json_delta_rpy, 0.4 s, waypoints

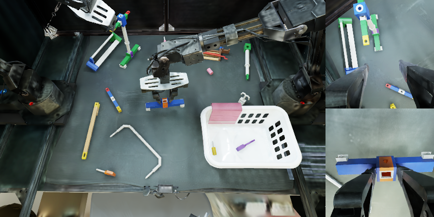R -29 5 80, 0 0 -100, 13 -99 0, 26. L 138 190 271, 53 -19 -82, -50 -85 -13, 42. Camera -399 -5 674, 50 2 -87, 1 -100 -2

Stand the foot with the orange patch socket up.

{"right": {"position": {"x": -10.1, "y": 5.9, "z": -18.0}, "rotation": {"roll": -0.2, "pitch": 0.0, "yaw": -4.4}, "grip": 0.00}, "left": {"position": {"x": 33.9, "y": 10.4, "z": -4.0}, "rotation": {"roll": -2.4, "pitch": 4.5, "yaw": 3.0}, "grip": 0.68}}
